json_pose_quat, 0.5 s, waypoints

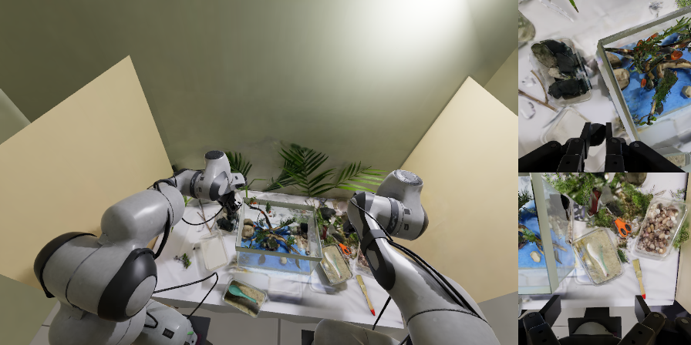R 341 -374 354, 0 0 -100, -4 -100 0, 88. L 463 152 250, -2 -12 -99, -37 -92 12, 20. Camera -73 -5 1109, 68 4 -73, 10 -99 3
{"right": {"position": [0.341, -0.374, 0.354], "rotation": [0.002, 1.000, -0.020, -0.001], "gripper": 0.088}, "left": {"position": [0.463, 0.152, 0.250], "rotation": [0.061, 0.980, -0.191, 0.000], "gripper": 0.020}}

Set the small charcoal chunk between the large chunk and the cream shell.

{"right": {"position": [0.341, -0.373, 0.354]}, "left": {"position": [0.434, 0.075, 0.277], "rotation": [0.037, 0.997, -0.071, -0.018], "gripper": 0.000}}
